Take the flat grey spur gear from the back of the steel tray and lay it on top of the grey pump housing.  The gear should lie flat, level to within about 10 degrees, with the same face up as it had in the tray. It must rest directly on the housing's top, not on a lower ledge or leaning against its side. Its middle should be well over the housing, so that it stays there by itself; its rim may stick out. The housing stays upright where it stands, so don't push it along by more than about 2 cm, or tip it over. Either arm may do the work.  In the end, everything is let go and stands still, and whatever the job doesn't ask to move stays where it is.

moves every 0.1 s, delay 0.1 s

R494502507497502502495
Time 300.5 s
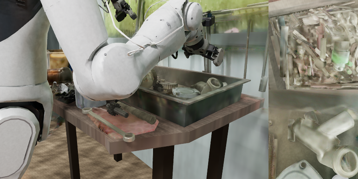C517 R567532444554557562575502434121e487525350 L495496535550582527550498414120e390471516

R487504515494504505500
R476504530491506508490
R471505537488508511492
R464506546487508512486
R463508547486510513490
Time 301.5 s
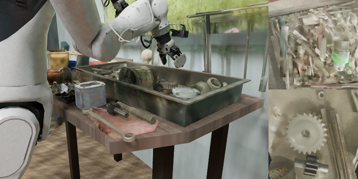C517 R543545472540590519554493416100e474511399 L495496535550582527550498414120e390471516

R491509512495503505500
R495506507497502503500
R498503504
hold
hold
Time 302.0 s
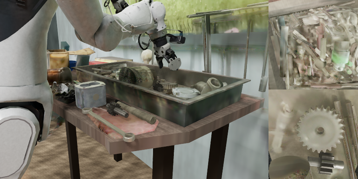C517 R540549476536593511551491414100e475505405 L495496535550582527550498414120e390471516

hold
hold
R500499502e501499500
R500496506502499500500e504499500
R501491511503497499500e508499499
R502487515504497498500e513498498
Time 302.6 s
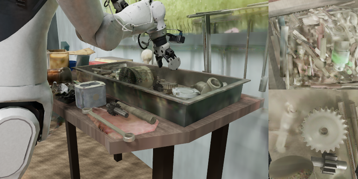C517 R539548478535593513552493415100e476504405 L495496535550582527550498414120e390471516

R501486518504496498500e517496497
R500486519504495497500e520495496
R500487518503494497500e522495495
R498490515502494498500e523493494
R498493511501494499500e525492493
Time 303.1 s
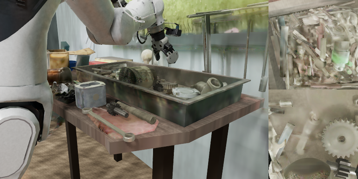C517 R538542488535591523559498419100e485502403 L495496535550582527550498414120e390471516

R498498507499495499500e526491492
R500503501498496500500e526490492
R502508494496497501500e526490490
R505513488495498501500e525489489
R507515483494500501500e524489489
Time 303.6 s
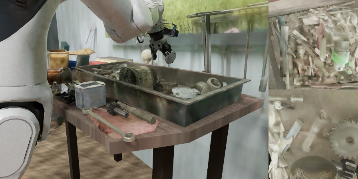C517 R535543489530592525565499424100e497498399 L495496535550582527550498414120e390471516

R510516479493502502500e522489489
R512516477493502502500e520488490
R513515476493503502500e518490490
R513514476494504501500e515491490
R511511479495504501500e512493492
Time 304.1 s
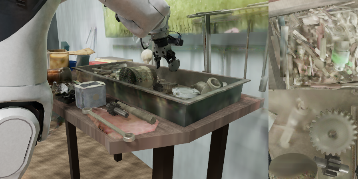C517 R538551480525596514562495422100e507493395 L495496535550582527550498414120e390471516

R509508483496503501500e509494494
R506505490497502501500e505496497
R504502495e502498498
R501501498
hold
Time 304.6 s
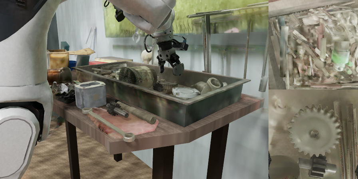C517 R541554474524597508559492420100e510490393 L495496535550582527550498414120e390471516

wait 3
R499509496498501503500
R497518494495502506500
R496522494494502508500
R495521496494502508500
R498516496497502504500
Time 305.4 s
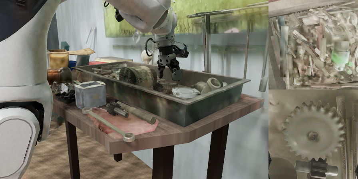C517 R540561472516599501559491420100e507490396 L495496535550582527550498414120e390471516

R498512498
R498509498
R498508498
R499504499500500500460e502497500
R499502499500500500460e503496500
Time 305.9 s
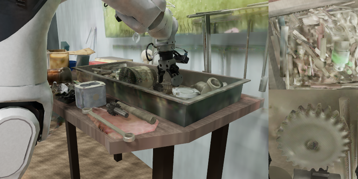C517 R538566471513599500558492419088e505490399 L495496535550582527550498414120e390471516

R503499499499500499460
R503499500500500499460
R502499501500500499460
R501499501500500499460
hold
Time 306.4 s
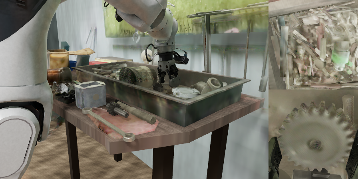C517 R539566471514599499558491419077e505489399 L495496535550582527550498414120e390471516

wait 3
R504491504
R508483506
R509468508
R508459508
R505449505502495500490
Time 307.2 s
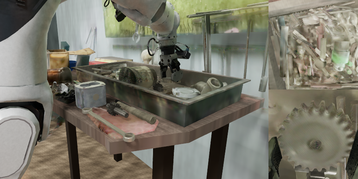C517 R542556473514599499558491419077e508483399 L495496535550582527550498414120e390471516

R501444501502491500490
R489447493502484500490e536465471
R479452486502478500490
R468471476501476499490
R459486473502477500490
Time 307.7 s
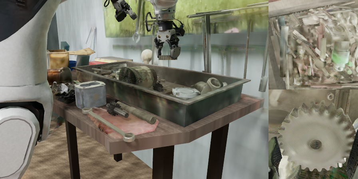C517 R535534470511599505576495436077e520471390 L495496535550582527550498414120e390471516

R451499471502476501490
R450502471502476502490e514493468
R449505471502476502490e512490473
R453503471502476501490
R452503471502477501490
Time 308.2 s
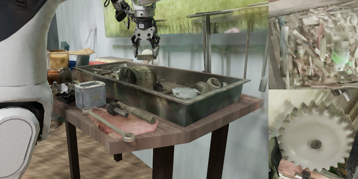C517 R510533457505599513596498472077e528468374 L495496535550582527550498414120e390471516

R450503471502477502490
R449504471502477502490e504490488
R450504471502477502490e504486491
R452505471502476501490
R452507472502477501490
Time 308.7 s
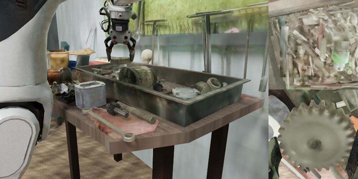C517 R485535443497598517599501513077e530466367 L495496535550582527550498414120e390471516

R455511474502479502490
R458514476501480502490e499497506
R467516481500486502490e498496509
R476516485500491500490
R484513491500496500490
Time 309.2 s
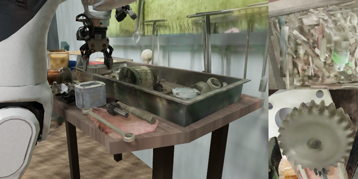C517 R466541432489598518590502543077e529466369 L495496535550582527550498414120e390471516

R486511492
R492508495
R494506496
R496503498
R497501499
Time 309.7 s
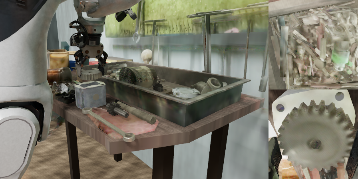C517 R462545430489598517589502546077e529468371 L495496535550582527550498414120e390471516

hold
hold
hold
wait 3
R499502501
R499505501
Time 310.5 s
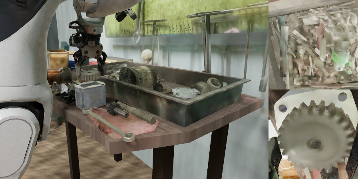C517 R461545429488598517589503546077e529468371 L495496535550582527550498414120e390471516

R499506500
R500507499
R499507500
R500506500
R500506500
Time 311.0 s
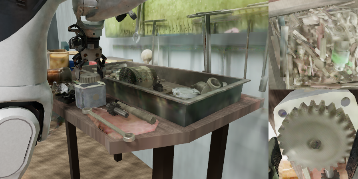C517 R460548430488598517589503546077e528470372 L495496535550582527550498414120e390471516

R501508500
R500506499
R500506499
R501507500
R501507499
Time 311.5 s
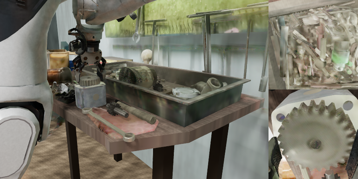C517 R460550430488598518589502546077e528471372 L495496535550582527550498414120e390471516

R500500500
hold
R501500499
R501500500
hold
R501500500500500500523
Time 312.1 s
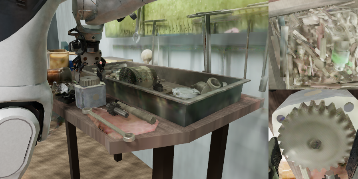C517 R460550430488598517589503546077e528471372 L495496535550582527550498414120e390471516

R501500500500500500523
R501500500500500500520
R501500499500500500505
hold
hold
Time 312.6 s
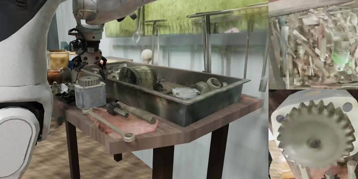C517 R460550430488598518589503546099e528470372 L495496535550582527550498414120e390471516

hold
R500489499
R501478499
R502465500
R503457500
R502463501
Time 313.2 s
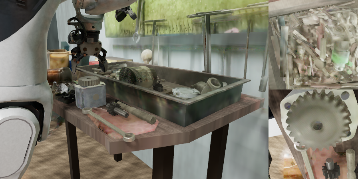C517 R460541429488598516589503546099e529466371 L495496535550582527550498414120e390471516

R502473502
R501487500e501485500
R501495501e500489500
hold
hold
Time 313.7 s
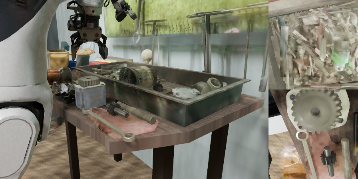C517 R461531429488598518589503546099e529460370 L495496535550582527550498414120e390471516

hold
hold
hold
hold
hold
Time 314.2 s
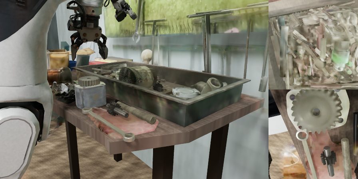C517 R461531429488598518589503546099e529460370 L495496535550582527550498414120e390471516

hold
hold
hold
hold
hold
